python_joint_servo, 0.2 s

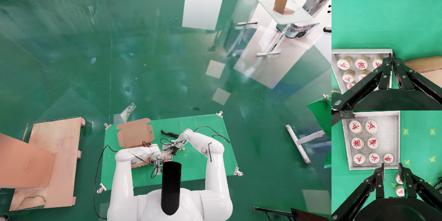R joints 99 -75 -86 62 -100 -65 46, 392 -49 52, 0 25 -97, 100 -2 0, 31. L joints -96 81 96 -79 115 76 16, 300 74 18, -3 1 -100, 0 100 1, 2. Camera 55 0 1442, 48 -2 -88, -7 -100 -2
right.servo_j([1.727, -1.304, -1.494, 1.083, -1.752, -1.141, 0.803])
right.gripper.move(0.031)
left.servo_j([-1.667, 1.416, 1.682, -1.371, 2.009, 1.324, 0.282])
left.gripper.move(0.002)

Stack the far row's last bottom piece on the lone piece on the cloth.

right.servo_j([1.716, -1.344, -1.505, 1.071, -1.772, -1.130, 0.825])
right.gripper.move(0.030)
left.gripper.move(0.000)
